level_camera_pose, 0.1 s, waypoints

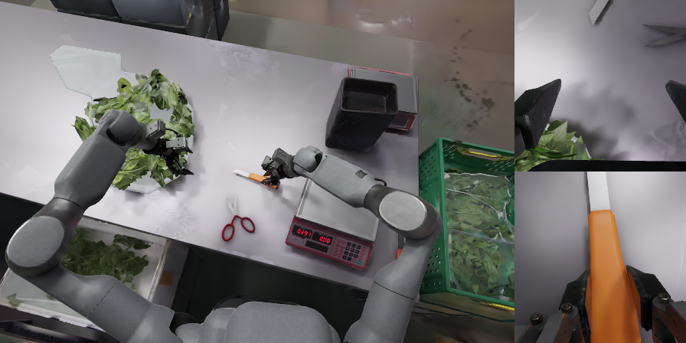R 26 1047 474, -47 86 18, 35 0 93, 33. L -236 894 467, 50 86 8, 15 1 -99, 88. Camera 1076, 0 90 44, 100 0 0
R507762368453586518535500593033 L441724367550586508515501401088

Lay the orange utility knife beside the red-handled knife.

R507756368453586518536500593000 L441723367550586508515501401088
